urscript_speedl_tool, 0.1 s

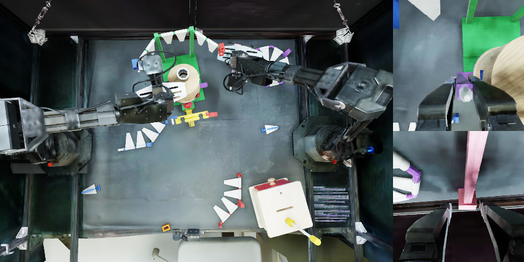R 176 826 394, 10 80 58, -99 1 15, 37. L -103 731 208, -12 84 52, 98 0 22, 14. Camera 857, 2 100 9, 100 -2 0

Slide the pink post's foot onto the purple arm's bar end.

speedl(in_tool([-0.001, -0.003, 0.016, 0.00, 0.00, 0.00]), a=5) # right
rq_move(101) # right
speedl(in_tool([0.000, 0.000, 0.000, 0.00, 0.00, 0.00]), a=5) # left
rq_move(199) # left
